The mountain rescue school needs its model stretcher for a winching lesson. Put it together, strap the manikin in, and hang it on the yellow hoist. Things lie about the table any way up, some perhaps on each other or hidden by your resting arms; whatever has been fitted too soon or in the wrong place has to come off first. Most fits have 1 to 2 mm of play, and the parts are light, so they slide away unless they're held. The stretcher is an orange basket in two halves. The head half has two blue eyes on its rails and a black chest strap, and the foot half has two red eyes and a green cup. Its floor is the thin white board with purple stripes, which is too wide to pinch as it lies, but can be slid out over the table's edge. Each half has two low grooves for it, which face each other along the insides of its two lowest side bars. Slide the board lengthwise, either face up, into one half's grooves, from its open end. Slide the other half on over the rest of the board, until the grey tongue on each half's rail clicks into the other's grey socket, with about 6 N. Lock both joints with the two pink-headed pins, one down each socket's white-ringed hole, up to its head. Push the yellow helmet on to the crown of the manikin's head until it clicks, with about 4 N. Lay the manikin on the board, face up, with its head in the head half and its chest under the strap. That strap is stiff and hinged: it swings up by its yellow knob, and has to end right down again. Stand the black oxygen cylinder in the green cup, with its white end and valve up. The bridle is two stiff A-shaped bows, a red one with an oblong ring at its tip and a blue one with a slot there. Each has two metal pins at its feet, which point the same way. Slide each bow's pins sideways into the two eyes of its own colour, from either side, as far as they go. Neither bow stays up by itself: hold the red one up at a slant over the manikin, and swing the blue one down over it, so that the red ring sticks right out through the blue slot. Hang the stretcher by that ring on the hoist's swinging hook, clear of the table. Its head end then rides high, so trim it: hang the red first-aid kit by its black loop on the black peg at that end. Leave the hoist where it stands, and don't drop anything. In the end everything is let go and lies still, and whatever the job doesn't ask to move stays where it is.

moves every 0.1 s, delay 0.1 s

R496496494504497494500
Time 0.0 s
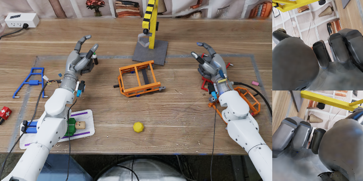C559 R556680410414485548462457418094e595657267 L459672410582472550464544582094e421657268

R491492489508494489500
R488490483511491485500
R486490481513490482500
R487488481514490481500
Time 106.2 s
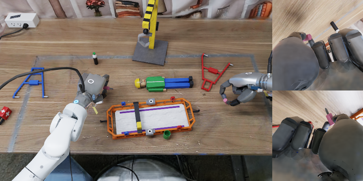C559 R582694360469591472523479405010e622635260 L469701379511591539500461592011e410654249

R468494474498489521493 L531489494504517519492
R467493474498489520493 L530489494504516520492
R465492475498489520493 L530488494505515521492
R465492475499489521493 L532487494505514521492
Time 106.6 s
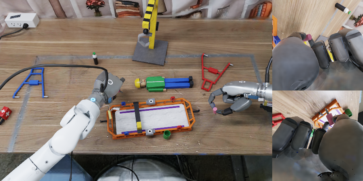C559 R568690348448577463544487411010e619640261 L480699376495591541532462587011e407652256

R469495478499490518493 L532488494505514521492
R473497481499491515493e492505515 L533487495506513521492
R480496487499494511493e497500513 L534487495507512522492
R486500490499495507493 L535487494507512522492
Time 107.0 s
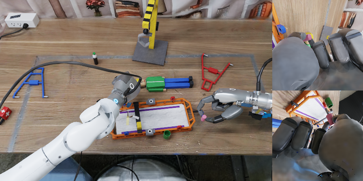C559 R556686339436562455557498418010e614644266 L491697373475583549557472577011e410652266

R493500495499497504493 L536487494507511521492
R496501500 L534486495508509522492
Re505493503 L535487494509508522492
Re506492502 L535488493509508522492
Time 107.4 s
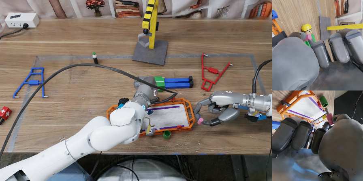C559 R554687337434558452559500420010e613644268 L503693370457567560573487567011e420653276

L529497494507507517492
L523504497506505513492
L510512499503502507492
L505514499
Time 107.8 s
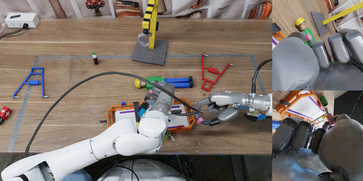C559 R554687337435558451560500420010e614642269 L513693368449551569580499560011e430655282

L499509502
L499504500
hold
hold
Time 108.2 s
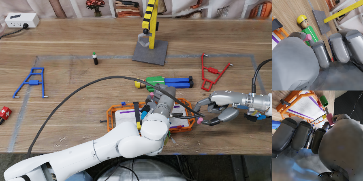C559 R554687338435558452560500420010e615642269 L514697368448551569580500560011e431655282

hold
hold
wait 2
L500502500
L501505499
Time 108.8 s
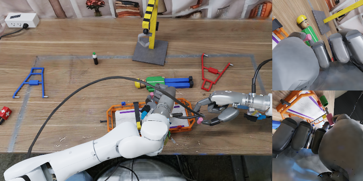C559 R554687338435558452560500420010e615642269 L514696368448550569580500560011e431655282

L500505498
L500507499
L500507500
L500507500
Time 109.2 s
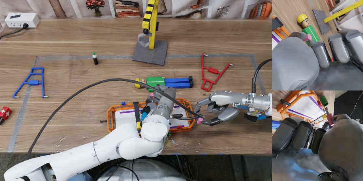C559 R554687338435558452560500420010e615642269 L514698367448550569580499560011e431656281

L500507499
L501507500
L501507499
L500508499
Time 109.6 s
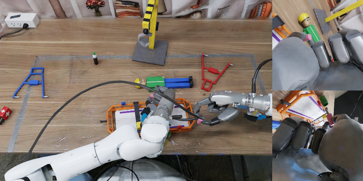C559 R554687338435558452560500420010e615642269 L514700368449550569580499560011e431656280

L499509499
L499507499
L500507500
L500508500
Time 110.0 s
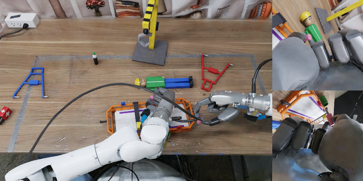C559 R554687338435558452560500420010e615642269 L514702367448550569580499560011e432656280

L500507499
L500505499
L500504498
L500500500500500500492
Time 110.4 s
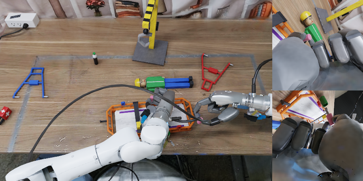C559 R554687338435558452560500420010e615642269 L514703368449550570580499560011e432657280

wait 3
L499503499
L498506499
L498506499
L498506498
L498506498
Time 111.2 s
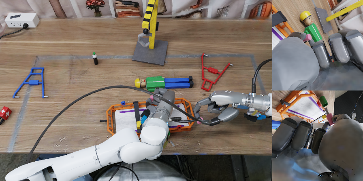C559 R554687338435558452560500420010e615642269 L514703368449550570580498560011e432657279

L498506498
L498505498
L498505498
L498505498
L498505498
L500500500500500500492
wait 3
L500500500500500500520
L500500500500500500520
L500500500500500500514
hold
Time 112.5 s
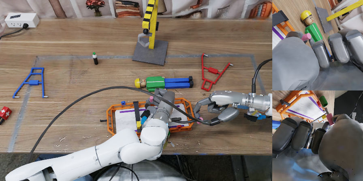C559 R554687338435558452560500420010e615642269 L514704368449550570580498560025e432657279

L500498501
L500498501
L500498501
L504491495
L508484490
L509478485499499497500
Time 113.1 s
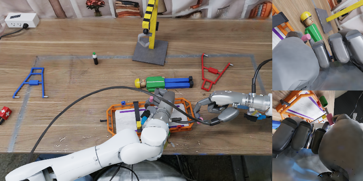C559 R554687338435558452560500420010e615642269 L514702367448549570580498560026e431657279

L507476482498499495500
R482502499 L487480486495495489500
R463504498 L467486491492492483500
R444504496 L452489495491489481500
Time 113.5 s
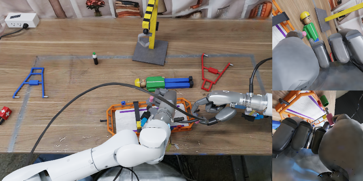C559 R550687338435559452559500419010e614643268 L513694361452559565576492564026e428656276

R436504495 L451489495490489481500
R432503495 L452489494490490481500
R432503495 L451488495491489481500
R445509495e484514499 L450489495491489482500
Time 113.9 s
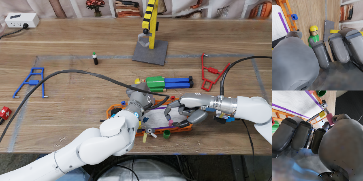C559 R525690337435559452559500419010e609649264 L495690358464580548563482576026e411651267

R458514495e484511502 L450490494490489482500
R479517497 L449490495490489482500
R492515499 L449490495491489482500
R500509501 L449490495491489482509e466453467
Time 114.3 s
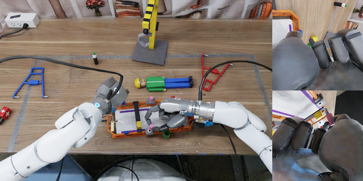C559 R512695335435558452560500420010e604653265 L478685356483593532545478587026e394638256

R500503501 L449492493490490483509e473454464
L447493493490489483512
L446495493490489483508
L447496492489489483511
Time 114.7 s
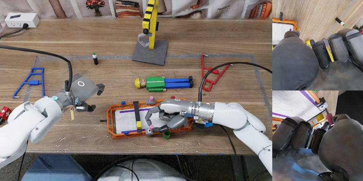C559 R512697336435558452560500420010e603654265 L460680354507598519527480594039e385623243

L447496492489488482509e507511461
L447493494489488481505e509514468
L447492496490487480500
L452492498492488483500
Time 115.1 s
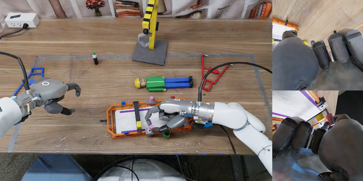C559 R512697336435558452560500420010e603654265 L442677350531595506510491599048e386623230

L458494497492490485500
L471496498494493490500
L478498500496495493500
L490499499498498496500
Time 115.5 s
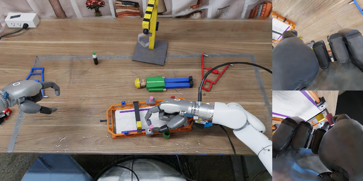C559 R512697336435558452560500420010e603654265 L428674349548588502497499600048e388625227

L494500500
hold
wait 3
R498502502
R496503504500500499493
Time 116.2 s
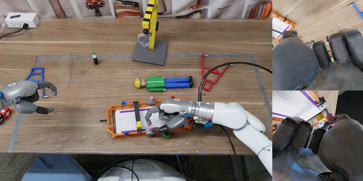C559 R512697336435558452560500420010e603654266 L427674348550587502496500600048e388625226

R497502504
R499503502
R500506501
R500506500
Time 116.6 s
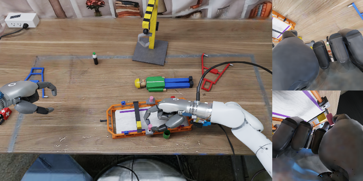C559 R511698336435559452560500420010e601654267 L426674348550587502496501600048e388625226

R500505501
R500506501
R500505501
R500506500
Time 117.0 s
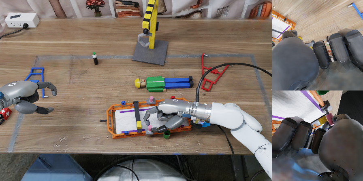C559 R511701337435559452560500420010e600654267 L426674348550587502496501600048e388625226

R500506500
R500505500
R500505500
R500506500
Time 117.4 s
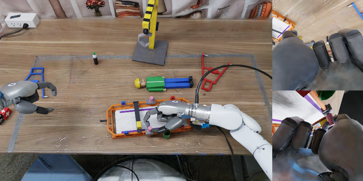C559 R511703337435559452560500420010e599655268 L426674348550587502496501600048e388625226

R500505500
R500504500
R500503500
R501503499
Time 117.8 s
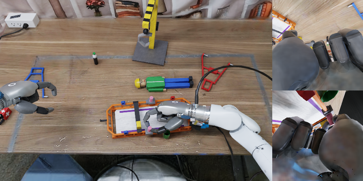C559 R511703337435559452560500420010e599655269 L426674348550587502496501600048e388625226

R501503499
R501503499
R501503499
R501503499
R501503499
R500500500
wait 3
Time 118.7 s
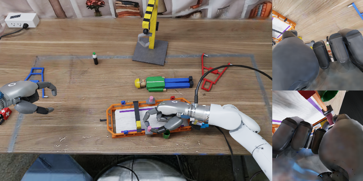C559 R511703337435559452560500420010e599655269 L426674348550587502496501600048e388625226

hold
R500500499500500501521
R500500499500500501521
R500500500500500500515
R499498501
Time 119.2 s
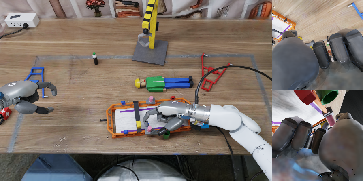C559 R511704337435559452559499420025e599655269 L426674348550587502496501600048e388625226

R499498501
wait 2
R506491505 L517504497502500498500
R511483509 L533508495503499497500
R519477518502502498500 L552514489502500495500
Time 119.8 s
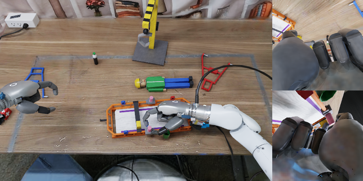C559 R512702337435558451560500420026e600654269 L429675349551586504495498600048e389626225

R522473524502504496500 L560515487503500493500
R527474538504510490500 L564516486503500493500
R529478549506514484500 L564516486503499493500
R529483553507516482500 L565515487503500493500
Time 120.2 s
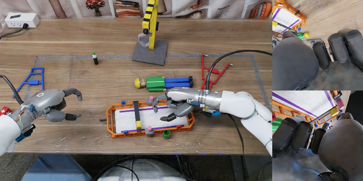C559 R521694349437566459551496414026e606650269 L451681345557582509493494600048e394632221

R528487552507516483500 L565514487503500492500
R528493551507516483520 L564513488503500492500
R527496553507516483520 L564513488504500493500
R526502553507516483532 L557511490503500494500
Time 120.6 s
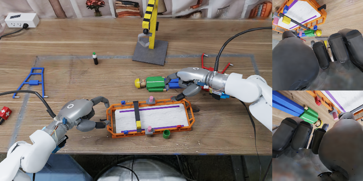C559 R533692371450584480529494405039e610646269 L475687342564576514491489599048e400640219

R524508551506516484524 L550509490502500494500
R517516541505513487512 L536505494502499495500
R512520534504510490500 L526504495501500496500
R508520523502507493500 L512503498
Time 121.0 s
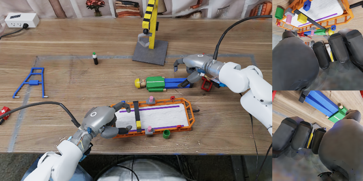C559 R543697390468595496508499400066e608646274 L492690339569571517489487599048e407647219

R506515517501505495500 L504501500
R502507509501502498500
R500501503
hold
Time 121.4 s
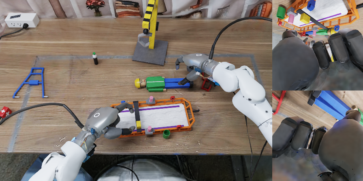C559 R545702395473596500502500400066e605648277 L494691339569570517489487599048e408648219

hold
R500512501500500500495 L503514501500500500493
R499522501500500500495 L504524502500500500493
R499523499 L504523501
R498519499 L505517502
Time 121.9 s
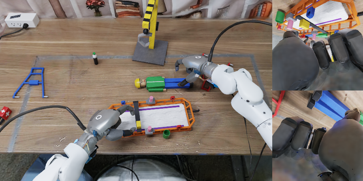C559 R545707396473596500502501400064e604648278 L495696339569570517489487599043e410650220

R498516500 L506514502
R497514499 L506513502
R498509500 L505508501
R498507500 L505506501
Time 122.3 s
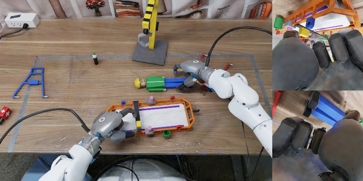C559 R544713395473596500502500400064e602649278 L496702340569570517489487599043e412652222

R498507501 L506505501
R497507500 L506505501
R498507500 L506505502
R498507500 L505505502
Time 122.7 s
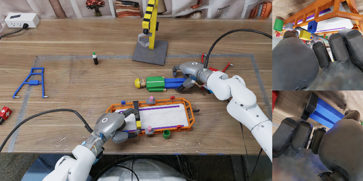C559 R544715395473596500502500400064e601650278 L499704340569570517489487599043e413653223

R498504500 L503503501
R497501501500499500487 L502501501500500500489
R497499502500499500487 L502500501500500500489
R498499502500500500460 L502500501500500500465
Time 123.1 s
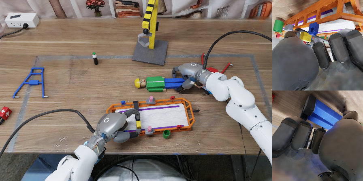C559 R543717395473596499502500400052e600650278 L500705340570570517489487599033e414654224

R499500501500500500460 L501501500500500500470
R500500500500500500462 L500501500500500500481
R500500500500500500462 L500501499500500501481
R500500500500500500462 L500501499500500501481
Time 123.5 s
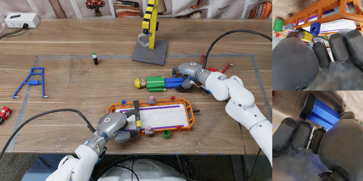C559 R543717396473596499503500400041e600650279 L500705341570570517489486598022e414654224

hold
hold
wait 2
L500494501491500499490
L500486503483500498490
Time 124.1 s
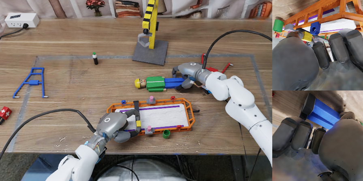C559 R543717396473596499503500400041e600650279 L500705341569570516489489599022e414654224

L499480506481500498490
L499479508482500498490
L499479510482500498490
L499479512482500498490
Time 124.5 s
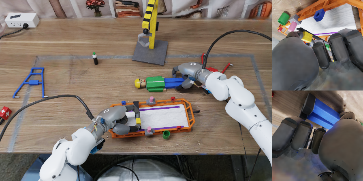C559 R543717396473596499503500400041e600650279 L500699341571570496489517598022e415656230

L499479515482500498490
L499479517483500498490
L499479518483500499490
L499480520483500499490
